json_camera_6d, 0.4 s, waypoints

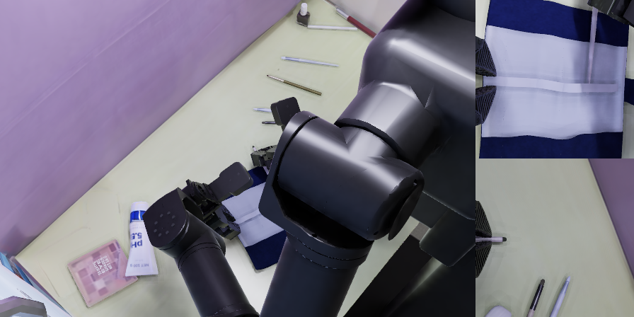R 50 -10 1351, -39 -7 92, 88 -33 35, 5. L -12 142 1281, 37 22 90, 50 77 -40, 11. Camera 1220, 0 -46 -89
{"right": {"position": [0.050, -0.010, 1.351], "rotation": [-0.279, -0.942, -0.186, 0.878, -0.329, 0.348], "gripper": 0.005}, "left": {"position": [-0.012, 0.142, 1.281], "rotation": [0.780, -0.602, -0.174, 0.504, 0.767, -0.397], "gripper": 0.011}}

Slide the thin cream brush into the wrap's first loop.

{"right": {"position": [0.054, -0.001, 1.347], "rotation": [-0.284, -0.942, -0.177, 0.879, -0.330, 0.344], "gripper": 0.000}, "left": {"position": [-0.011, 0.144, 1.281], "rotation": [0.778, -0.604, -0.170, 0.506, 0.764, -0.399], "gripper": 0.000}}
